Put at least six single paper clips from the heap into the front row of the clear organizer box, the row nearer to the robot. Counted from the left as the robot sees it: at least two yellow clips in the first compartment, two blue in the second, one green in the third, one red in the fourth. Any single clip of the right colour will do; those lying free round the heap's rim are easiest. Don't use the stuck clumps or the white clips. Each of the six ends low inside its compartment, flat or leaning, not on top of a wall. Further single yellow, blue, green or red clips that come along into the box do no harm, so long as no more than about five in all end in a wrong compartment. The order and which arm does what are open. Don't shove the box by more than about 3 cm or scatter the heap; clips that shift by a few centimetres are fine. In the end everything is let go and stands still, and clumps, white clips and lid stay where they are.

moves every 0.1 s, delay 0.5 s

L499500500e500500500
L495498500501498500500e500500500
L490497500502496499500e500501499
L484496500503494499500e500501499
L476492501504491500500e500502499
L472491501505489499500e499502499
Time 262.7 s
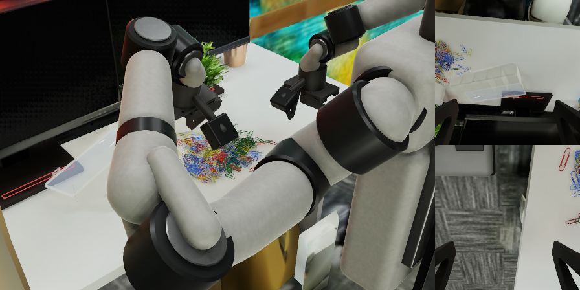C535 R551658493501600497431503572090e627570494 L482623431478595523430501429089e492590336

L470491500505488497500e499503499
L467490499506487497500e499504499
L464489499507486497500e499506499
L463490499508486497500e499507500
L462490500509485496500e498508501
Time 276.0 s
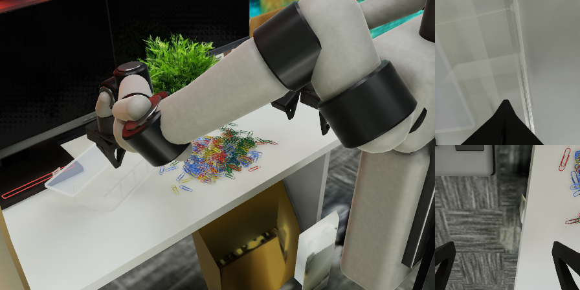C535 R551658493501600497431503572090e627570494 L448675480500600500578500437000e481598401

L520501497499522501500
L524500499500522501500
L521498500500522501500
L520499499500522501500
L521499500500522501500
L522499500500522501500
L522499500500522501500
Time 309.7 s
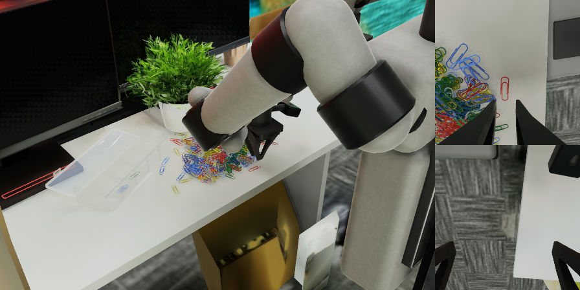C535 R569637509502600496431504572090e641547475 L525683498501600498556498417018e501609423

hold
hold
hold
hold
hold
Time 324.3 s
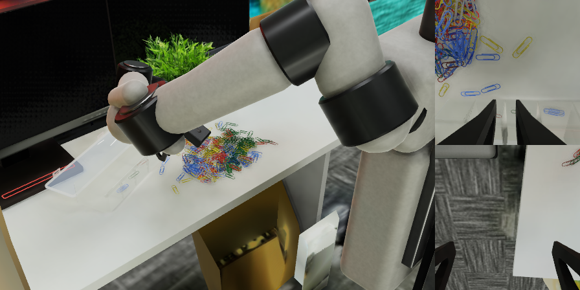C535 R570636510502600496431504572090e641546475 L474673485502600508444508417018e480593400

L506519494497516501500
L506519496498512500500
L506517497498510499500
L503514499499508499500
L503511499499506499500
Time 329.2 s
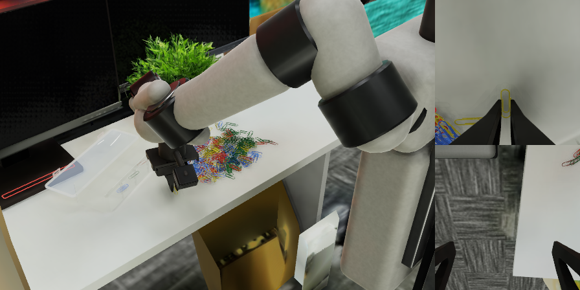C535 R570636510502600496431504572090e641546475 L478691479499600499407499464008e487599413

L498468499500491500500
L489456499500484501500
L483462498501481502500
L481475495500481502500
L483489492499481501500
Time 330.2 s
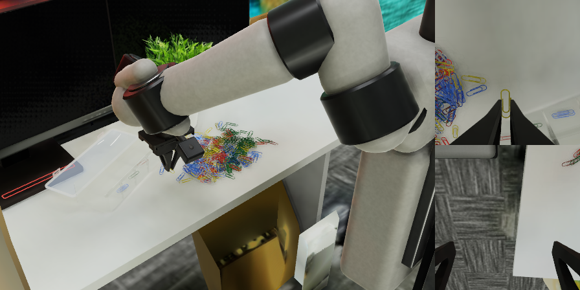C535 R570636510502600496431504572090e641546475 L474676478501600500424500435008e482589405

L488497494500481500500
L489498494500481500500
L488498493500482500500
L488498494500482499500
L489499493499481499500
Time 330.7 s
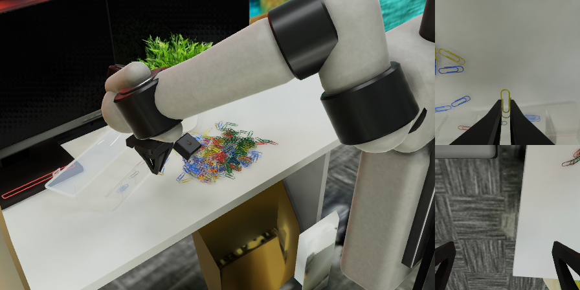C535 R570636510502600496431504572090e641546475 L467676476500600499450500413008e480588400

L490499494499481499500
L491498495500482499500
L491499494500481499500
L490499493499481499500
L490499493499481498500
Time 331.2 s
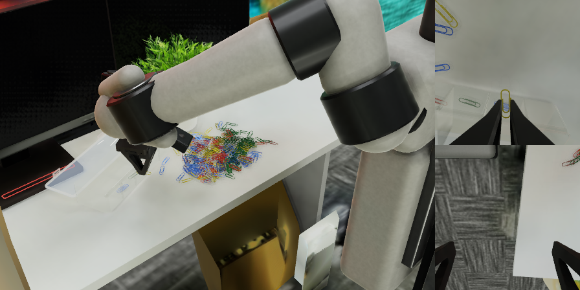C535 R570636510502600496431504572090e641546475 L460676474499600500483500401008e479587395

L491499495500481498500
L490498496500481499500
L489497497501482499500
L490496498501482499500
L490497497501481499500
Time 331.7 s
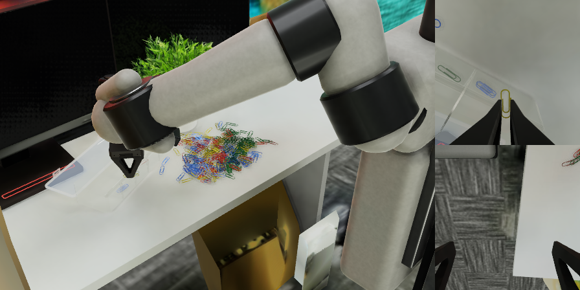C535 R570636510502600496431504572090e641546475 L454676472499600499517499401008e478587393

L491497498501481499500
L496497501501489498500
L496497502501491498500
L496498502501489499500
L494498499501488499500
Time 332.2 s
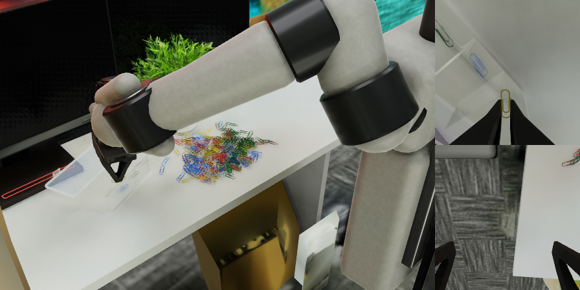C535 R570636510502600496431504572090e641546475 L448676469499600498549499413008e478588392

L497498501501493499500
L496498502502493499500
L495498502502491499500
L494498501501489499500
L494498500501490500500
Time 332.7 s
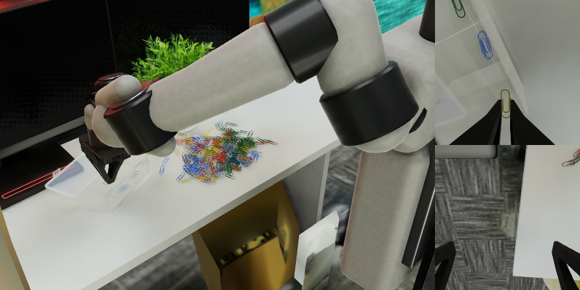C535 R570636510502600496431504572090e641546475 L445676468500600498566498425008e478589393

L498498502502495499500
L500498504
L500498503
L500497503
L500497503
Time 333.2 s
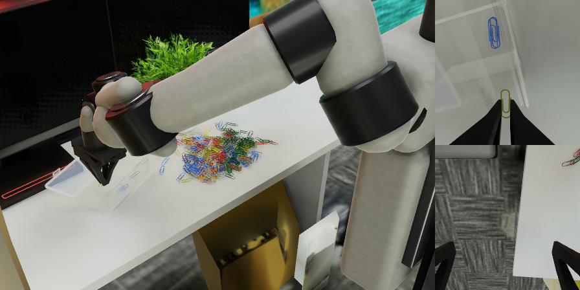C535 R570636510502600496431504572090e641546475 L442676467500600498577498436008e478590394

L500497503
L499498502
L500499502
hold
hold
hold
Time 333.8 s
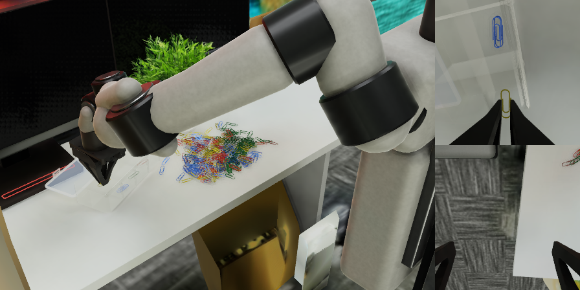C535 R570636510502600496431504572090e641546475 L442676467501600499578499437008e478590394

L500509501
L501518502
L502522501
L503521500
L500512501
L499507501
L499502501499500501514
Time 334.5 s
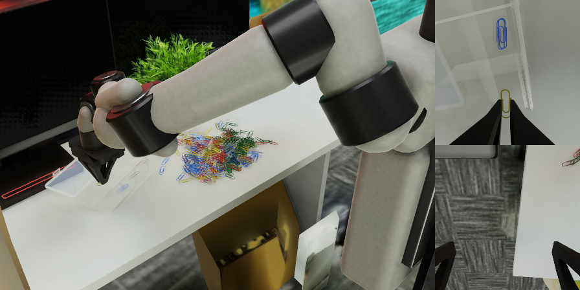C535 R570636510502600496431504572090e641546475 L441678468501600500578499438008e479591395

L499500501499500501505
L499492500
L497485499
L501475500500503501505
L504469501499505501505
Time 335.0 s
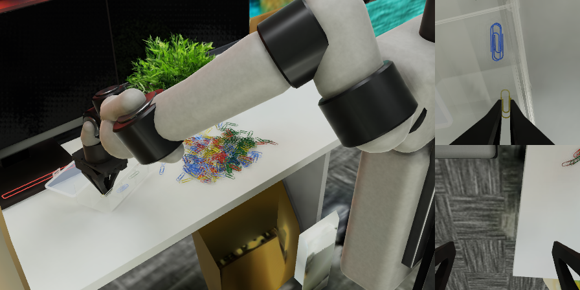C535 R570636510502600496431504572090e641546475 L443684468502600500578498438012e479594396

L517478506499507500500
L528489511499507500500
L526498507498506499500
L528501508498506499500
L531500511499506500500
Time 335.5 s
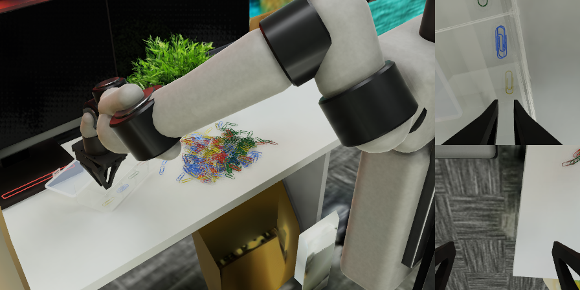C535 R570636510502600496431504572090e641546475 L443676469501600501575500434017e479592396

L533500512499506500500
L533498515499507500500
L532498515499507501500
L531499514499507501500
L533499514499507500500
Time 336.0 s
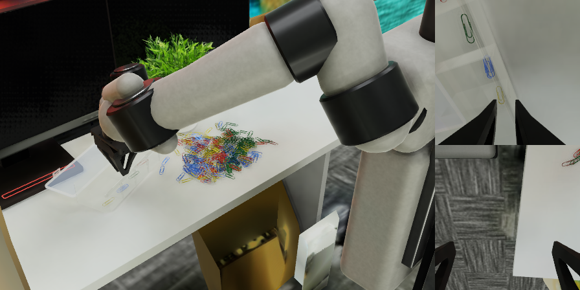C535 R570636510502600496431504572090e641546475 L455674474501600500568499427017e479589396

L532498514499507501500
L531498513499507501500
L528504511499508501500
L522509508499507501500
L519511506499506500500
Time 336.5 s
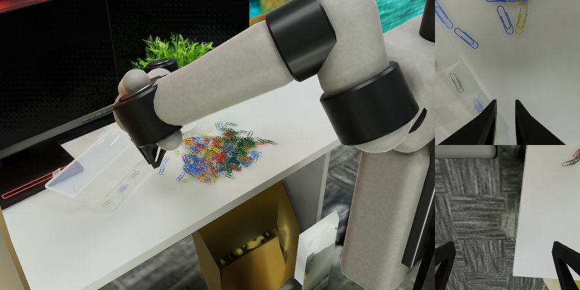C535 R570636510502600496431504572090e641546475 L470674481502600500560499420017e480590400

L512508503499504500500
L506511499499504501500
L501513499499504501500
L501514499499504501500
L502512499499503501500
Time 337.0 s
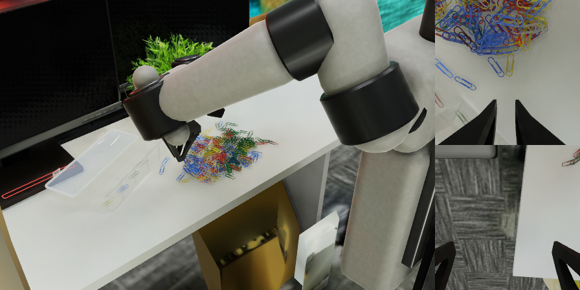C535 R570636510502600496431504572090e641546475 L483675487501600500551499414017e483592404

L502509499500503501500
L501508499
L500509498499503501500
L499509498499503501500
L502507499
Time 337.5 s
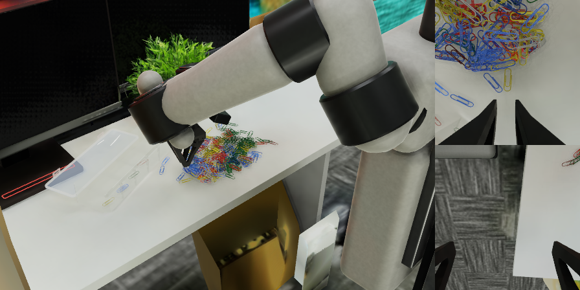C535 R570636510502600496431504572090e641546475 L484680487502600499546499411017e484594406

L502505499
L500503499
L499503499
L500502499
L501502499
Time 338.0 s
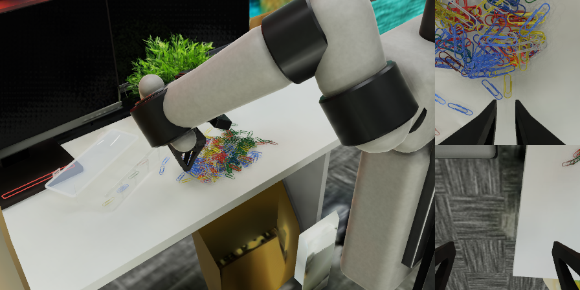C535 R570636510502600496431504572090e641546475 L484682487502600499544499410017e484595406

hold
hold
hold
L501506500
L501511499
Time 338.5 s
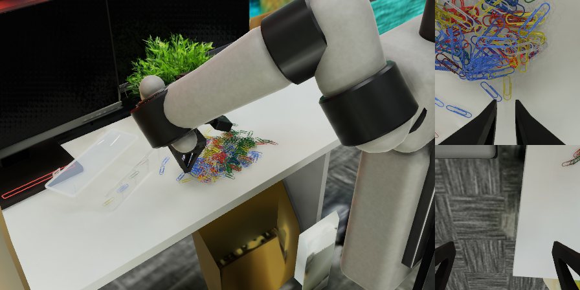C535 R570636510502600496431504572090e641546475 L484683487501600499543499410017e484596406

L501511499
L500510499
L499508500
L500507500
L499506500
L499505501
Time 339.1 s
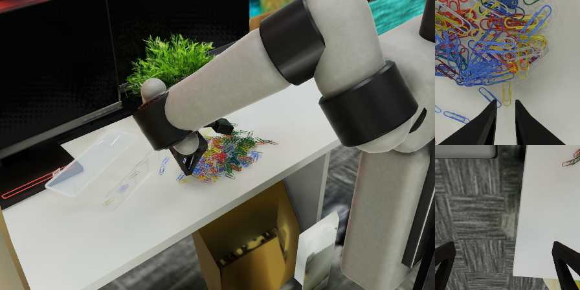C535 R570636510502600496431504572090e641546475 L485686487501600499543498410017e485597407

L499505501
L499505501
L499504500
L498502500
L499502500
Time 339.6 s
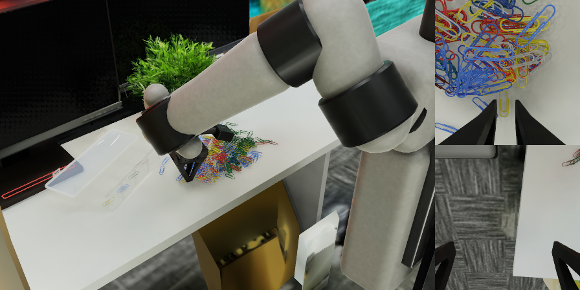C535 R570636510502600496431504572090e641546475 L485690487501600499542498409017e486599407

L499502500
L499502500
L499502500
L498502500
L498502501
L499502500
L499502500
L499502500
L499502500
L499502500
L499502500
L499502500
L498502500
L499502501
L499503500
L499504500500500500495
L499503500500500500495
L499503499500500500495
L499503499500499500495
L500503498500499499495
L500503498500499499495
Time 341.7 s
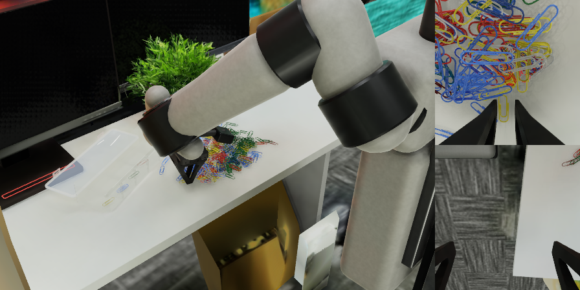C535 R570636510502600496431504572090e641546475 L485691487501600499542499409014e486600407

L500503498500500500495
L501503498500500500495
L501493499500499499507
L501484499
L491468495500494500500
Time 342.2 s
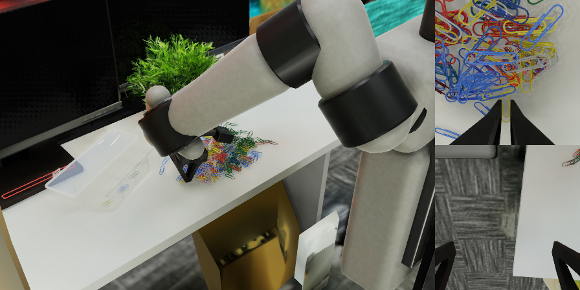C535 R570636510502600496431504572090e641546475 L485691488500600499542499409008e486600408

L480456492500489501500
L468465488500488501500
L463478486500489500500
L465487482499490500500
L467493481498490499500
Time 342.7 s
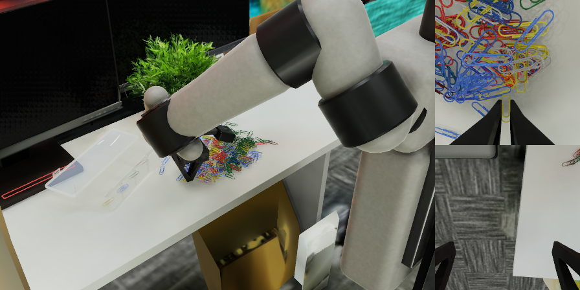C535 R570636510502600496431504572090e641546475 L486687486502600499544499410008e485598405

L466494484499490499500
L466495485500490500500
L466498482499490499500
L468499484500491499500
L470497486500492499500
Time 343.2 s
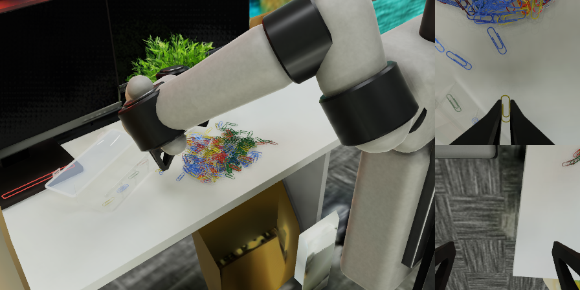C535 R570636510502600496431504572090e641546475 L470677480500600500558500419008e481592399

L481497490500494499500
L485497493500495499500
L487497494500495499500
L486497494500495499500
L489497495500496499500
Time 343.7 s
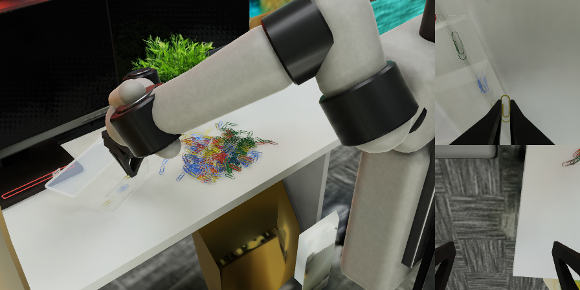C535 R570636510502600496431504572090e641546475 L453677473499600500570500429008e479591396

L491497495500497499500
L493497496
L493497497501498499500
L493497497500497499500
L493497496500497499500
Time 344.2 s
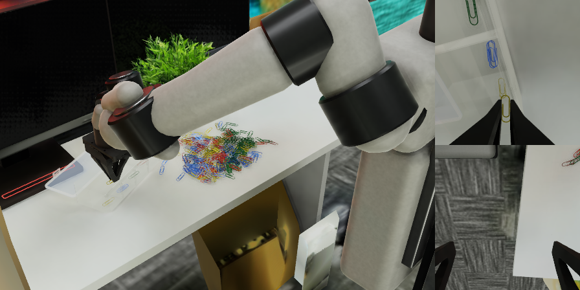C535 R570636510502600496431504572090e641546475 L446677470499600500575501434008e479591395

L494496497
L497496500
L497496499
L499496499
L500496500
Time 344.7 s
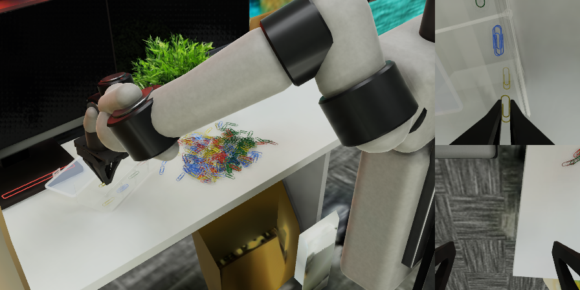C535 R570636510502600496431504572090e641546475 L443677468499600499577500436008e478592394

L500496500
L501496501
L500497501
L500498501
L500498501
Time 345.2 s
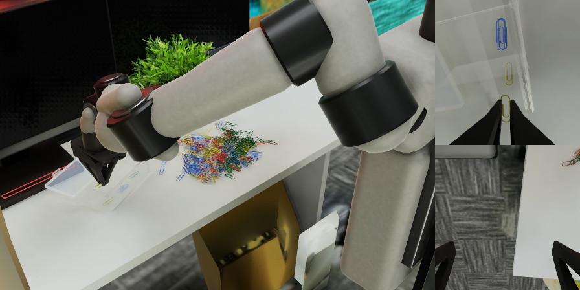C535 R570636510502600496431504572090e641546475 L442677468499600500577501437008e478592394

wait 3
L501501502
L503503504
L502508504
L501513503
L500517501
L499519500
L498514501
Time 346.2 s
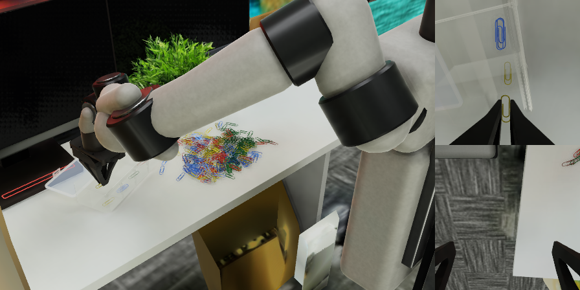C535 R570636510502600496431504572090e641546475 L442677468500600500578500437008e479592394

L498508502
L498503502501500502514
L497500502501500502506
L497494502
L498489502
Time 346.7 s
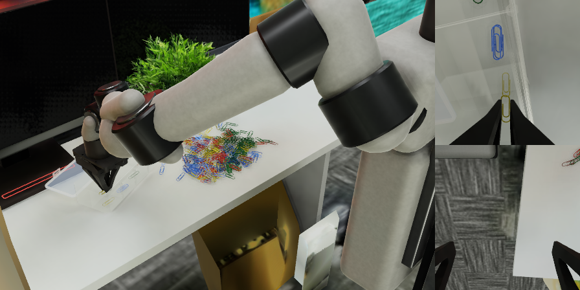C535 R570636510502600496431504572090e641546475 L443683468502600499578498437008e479595396

L499476503
L500464503
L508456512500500501540
L517455519499499501540
L527462527500500501540
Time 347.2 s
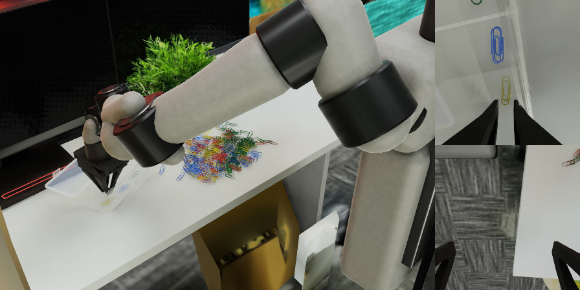C535 R570636510502600496431504572090e641546475 L443682469501600500577499437014e479594396

L532467534500501501532
L532481532500501500520
L527491527500501500508
L520498519
L509501509
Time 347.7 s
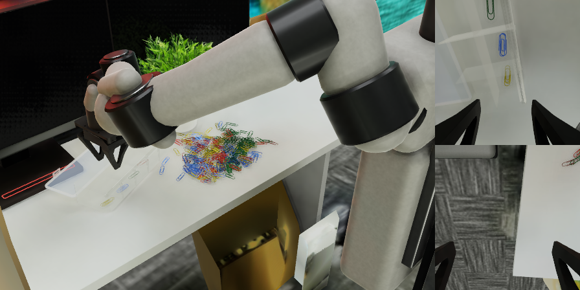C535 R570636510502600496431504572090e641546475 L448663475500600500579500438059e479587397

L506502507
L506501507
L507501508
L507501508
L504501505
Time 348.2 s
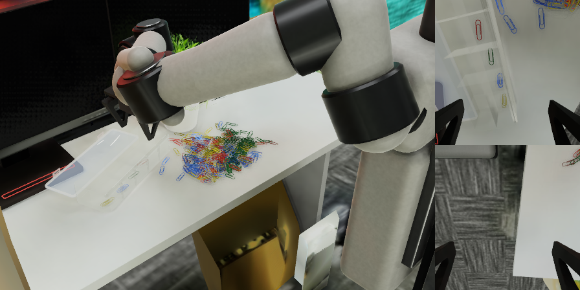C535 R570636510502600496431504572090e641546475 L460657487502600501577499437079e481584405

L503501504
L502501504
L503501504
L503500503
L501501502
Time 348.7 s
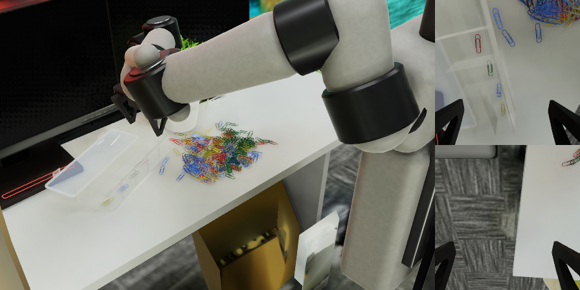C535 R570636510502600496431504572090e641546475 L464657491502600501578499437079e483585409

hold
L498501499
L498501499
L498501499
hold
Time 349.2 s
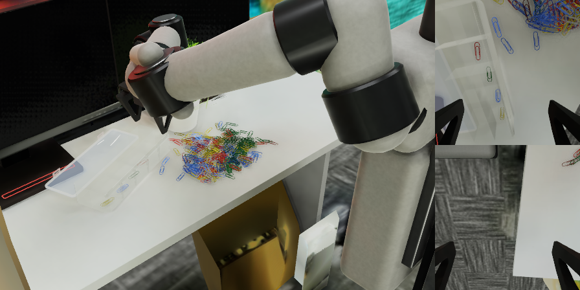C535 R570636510502600496431504572090e641546475 L466657493502600501578498437079e484585411

hold
hold
hold
hold
hold
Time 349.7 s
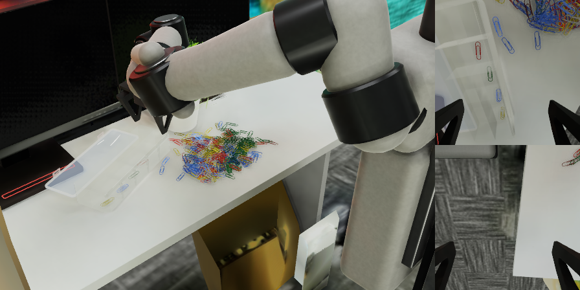C535 R570636510502600496431504572090e641546475 L466658493501600500578499437079e484585411

hold
hold
hold
hold
hold
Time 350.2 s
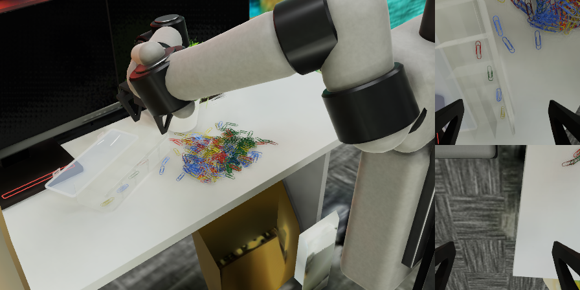C535 R570636510502600496431504572090e641546475 L466658493501600500578499437079e484585411

hold
hold
hold
hold
hold
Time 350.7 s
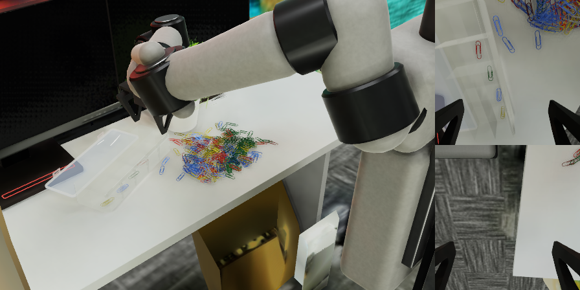C535 R570636510502600496431504572090e641546475 L466658493501600500578499437079e484585411

done
